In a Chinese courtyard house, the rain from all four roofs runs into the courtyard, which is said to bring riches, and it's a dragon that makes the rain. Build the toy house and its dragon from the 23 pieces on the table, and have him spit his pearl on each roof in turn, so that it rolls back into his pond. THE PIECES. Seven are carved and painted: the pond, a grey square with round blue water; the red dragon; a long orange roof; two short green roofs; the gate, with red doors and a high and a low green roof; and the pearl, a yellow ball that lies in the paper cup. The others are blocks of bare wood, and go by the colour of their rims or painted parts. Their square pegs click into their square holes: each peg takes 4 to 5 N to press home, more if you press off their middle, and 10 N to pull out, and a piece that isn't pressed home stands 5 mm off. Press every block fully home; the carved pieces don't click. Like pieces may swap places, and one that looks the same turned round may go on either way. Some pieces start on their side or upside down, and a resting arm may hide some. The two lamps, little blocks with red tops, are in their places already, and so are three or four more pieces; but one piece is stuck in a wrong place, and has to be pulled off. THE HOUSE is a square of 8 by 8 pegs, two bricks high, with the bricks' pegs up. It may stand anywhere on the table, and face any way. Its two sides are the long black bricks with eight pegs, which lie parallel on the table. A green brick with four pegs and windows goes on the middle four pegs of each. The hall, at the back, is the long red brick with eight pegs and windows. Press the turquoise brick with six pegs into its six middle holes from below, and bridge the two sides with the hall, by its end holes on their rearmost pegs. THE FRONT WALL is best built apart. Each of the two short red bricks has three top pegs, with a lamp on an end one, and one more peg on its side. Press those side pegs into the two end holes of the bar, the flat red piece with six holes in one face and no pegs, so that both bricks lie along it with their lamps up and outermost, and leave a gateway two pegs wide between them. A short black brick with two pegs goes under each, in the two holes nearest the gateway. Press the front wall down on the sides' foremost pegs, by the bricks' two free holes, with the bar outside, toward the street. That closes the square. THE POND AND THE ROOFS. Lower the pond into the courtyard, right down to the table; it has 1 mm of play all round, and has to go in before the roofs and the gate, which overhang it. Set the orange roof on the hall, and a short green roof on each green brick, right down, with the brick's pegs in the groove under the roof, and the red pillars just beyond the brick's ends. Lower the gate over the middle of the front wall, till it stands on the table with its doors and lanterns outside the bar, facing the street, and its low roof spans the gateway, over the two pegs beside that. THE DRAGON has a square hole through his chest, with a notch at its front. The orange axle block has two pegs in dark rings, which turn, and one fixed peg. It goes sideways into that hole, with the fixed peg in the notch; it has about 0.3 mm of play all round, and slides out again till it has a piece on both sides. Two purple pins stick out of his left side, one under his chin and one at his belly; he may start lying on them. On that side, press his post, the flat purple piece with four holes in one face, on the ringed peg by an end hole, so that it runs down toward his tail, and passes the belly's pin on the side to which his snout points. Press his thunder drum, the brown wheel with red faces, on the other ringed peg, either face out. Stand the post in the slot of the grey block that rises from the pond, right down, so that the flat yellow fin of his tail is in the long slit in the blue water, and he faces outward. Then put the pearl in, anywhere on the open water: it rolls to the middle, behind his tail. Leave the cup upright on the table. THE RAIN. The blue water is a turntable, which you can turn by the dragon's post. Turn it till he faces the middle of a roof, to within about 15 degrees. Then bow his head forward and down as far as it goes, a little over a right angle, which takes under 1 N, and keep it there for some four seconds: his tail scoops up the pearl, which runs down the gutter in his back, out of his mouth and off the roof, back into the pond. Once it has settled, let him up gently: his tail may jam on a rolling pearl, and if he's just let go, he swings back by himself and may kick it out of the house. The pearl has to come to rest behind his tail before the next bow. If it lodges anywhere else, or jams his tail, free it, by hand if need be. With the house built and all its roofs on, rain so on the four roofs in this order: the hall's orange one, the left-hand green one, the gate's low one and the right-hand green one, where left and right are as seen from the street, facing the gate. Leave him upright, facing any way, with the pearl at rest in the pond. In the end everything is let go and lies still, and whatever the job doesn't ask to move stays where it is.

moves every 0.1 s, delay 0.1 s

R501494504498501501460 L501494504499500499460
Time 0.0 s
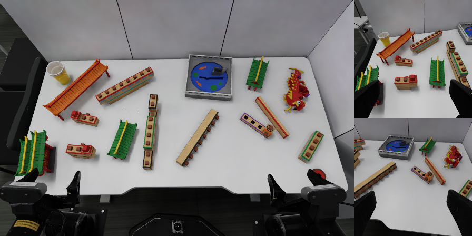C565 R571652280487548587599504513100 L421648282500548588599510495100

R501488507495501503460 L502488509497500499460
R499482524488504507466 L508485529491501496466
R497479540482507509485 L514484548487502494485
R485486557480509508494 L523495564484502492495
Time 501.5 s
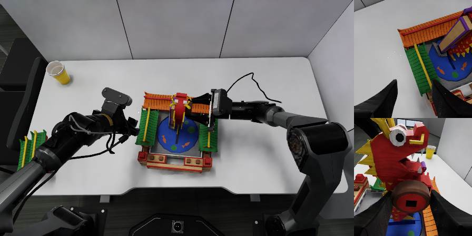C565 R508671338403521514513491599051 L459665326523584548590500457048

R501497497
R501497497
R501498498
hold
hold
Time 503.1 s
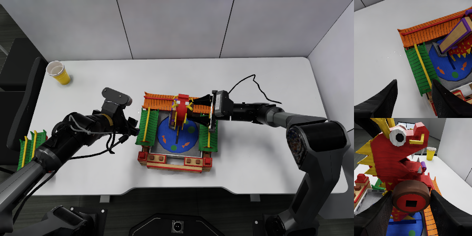C565 R509672338403518514512491599051 L459665326523584548590500457048

R501504499
R501502499
R502501499
R501501499
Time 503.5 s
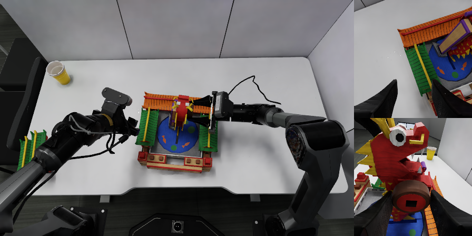C565 R509673338403518514512491599051 L459665326523584548590500457048

R499501498
R498501499
R497502499
R497502500
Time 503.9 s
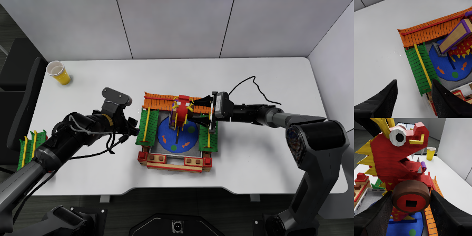C565 R509673338403518514513491599051 L459665326523584548590500457048

R497502502
R499502503
R500502503
R501501502
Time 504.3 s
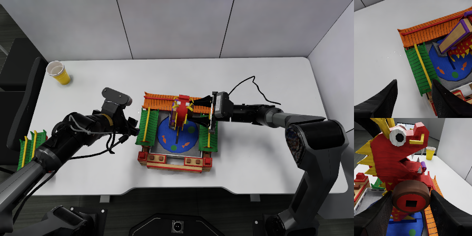C565 R509673338403518514513491599051 L459665326523584548590500457048

R502501501
R501501500
R501501498
R501503498
R500504498
R499506498
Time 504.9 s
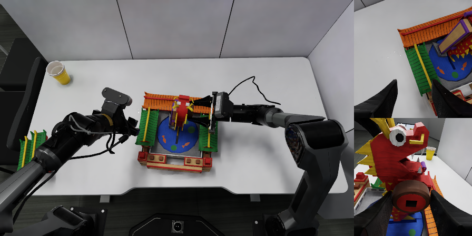C565 R509673338403517514513491599051 L459665326523584548590500457048

R498507499500500498490
R496508499499500496490
R495508500499500495490
R495508501499500494490
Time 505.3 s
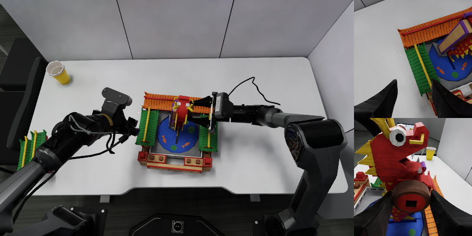C565 R509674338403518514513491599051 L459665326523584548590500457048

R495507502499500494490
R496505502499500495490
R497504501500500496490
R498502501501500497490
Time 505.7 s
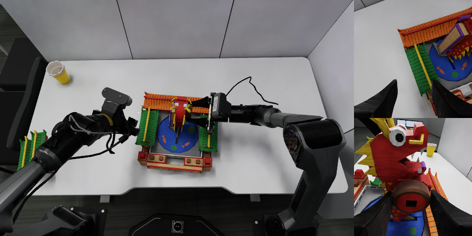C565 R508676338403521514513492599051 L459665326523584548590500457048

R498502501501500497490
R498502501501499497490
R498502501501499497490
R498502501
R498502501
R498502501
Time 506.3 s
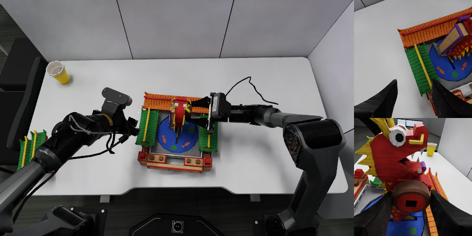C565 R507676338403521514512491599051 L459665326523584548590500457048

R499502500
hold
hold
hold
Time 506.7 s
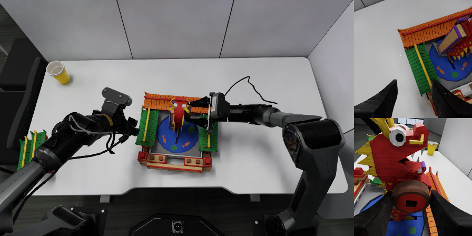C565 R507676338404523514512491599051 L459665326523584548590500457048

hold
R499501500
R498502501500501498490
R497505501500501497490
R496506501500501496490
R498506501
R499507501
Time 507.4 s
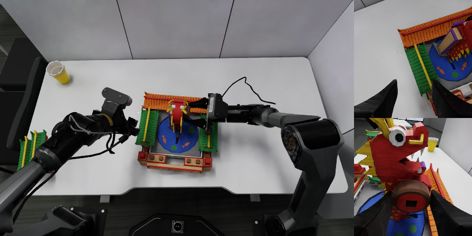C565 R506679338405527514512491599051 L459665326523584548590500457048

R500505501
R500507500
R501509500499500499490
R501510500499500498490
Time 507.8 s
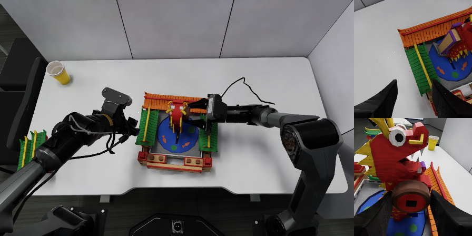C565 R506679338405527514512490599051 L459665326523584548590500457048

R502512499498500497490
R502514499498500497490
R503517499498501496490
R503519498498501495490
R504521498497501495490
R500500500500500500490
hold
R500502500
R500502500
R500502500500500499521 L497497506501499500540
R500502500500500500521 L494495512503497499540
R500502500500500500518 L483503531507492498528
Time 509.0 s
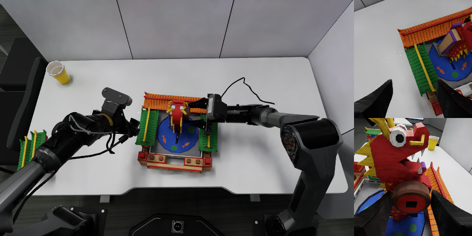C565 R506679338405527514512490599070 L458665327522584550591500459085

R500502500 L473512549512487496509
R500502500 L459524558516484496500
R500502500 L450533557517482497500
R509500498 L441534552518481497500
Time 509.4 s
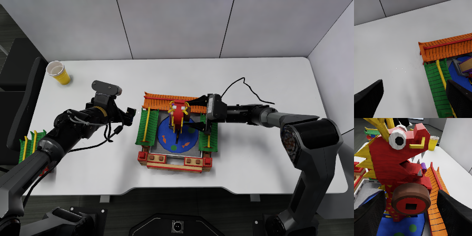C565 R506679338405527514512490599071 L447671343516575564596502473090

R517498497 L436530550519480497500
R526491497500501499500 L431524547520480498500
R533484497501503500500 L429518546520481499500
R534472506506515498500 L427514544520482500500
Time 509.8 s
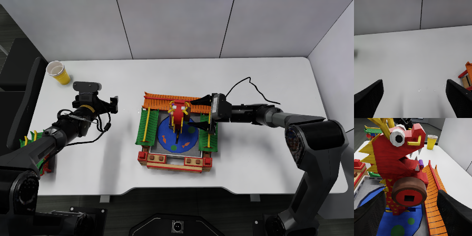C565 R512677339405528516513488598071 L425681359502560580600502496090

R534463515511526496500 L425511544520482501500
R536465519511538492500 L424507544521483502500
R540471520510544489500 L423505544521484503500
R551488511501547487500 L422508540520485503500
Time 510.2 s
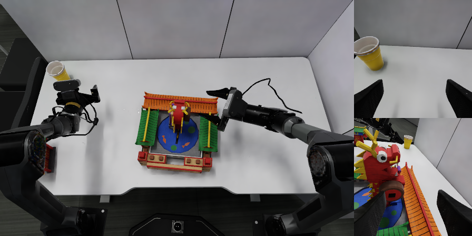C565 R523664343419530551544474586071 L401686373485543589599502516090

R560500503494547487500 L422512537519485503500
R568514494484546488500 L435515533515488502500
R571522488478544490500 L447517530512491502500
R567525484471541494500 L466513524508494501500
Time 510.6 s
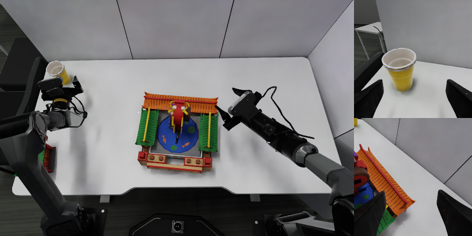C565 R546665342464549579581474553071 L379694386471526592596501530090

R562525482467538498500 L478509519505496500500
R548517479465533503500 L488503511503498499500
R537507477466529506500 L493500505
R521495476471521508500 L494500501
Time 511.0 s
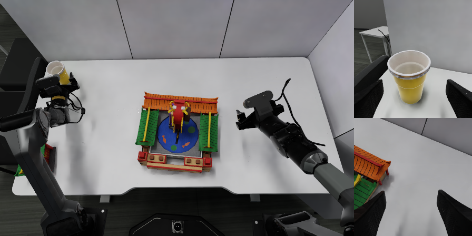C565 R560669336490576564596491526071 L376695389470524592595500531090

R511488477477515507500 L495501501
R504485483485508505500 L496501501
R503484488492504503500 L496501501
R502490493496502501500 L496501500
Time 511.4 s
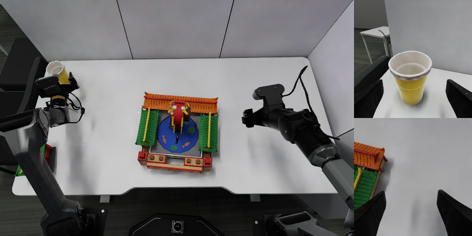C565 R562664332491584553599500517071 L375695389470524592595500531090

R502495496 L496501500
R502499498 L496501500
R502500498 L496501500
R502500498 L496501500
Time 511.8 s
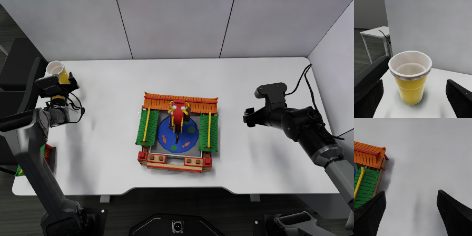C565 R562663332491585552599500516071 L375695389469524592595500531090

R502500499 L497501501
R502500499 L498500501
R502500499
R502500499
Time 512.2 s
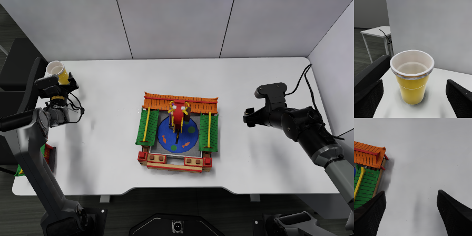C565 R562663332491585552599500516071 L375695390469524592595500532090

R502500499
R502500498
R502500499
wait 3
L496501506
L493503513500498500500
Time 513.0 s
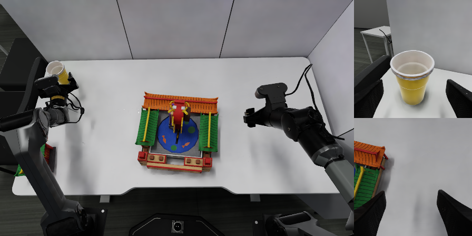C565 R562664331491585552599500516071 L374695390469523592595500532090

L492505519
L492509521
L494510520
L496510517
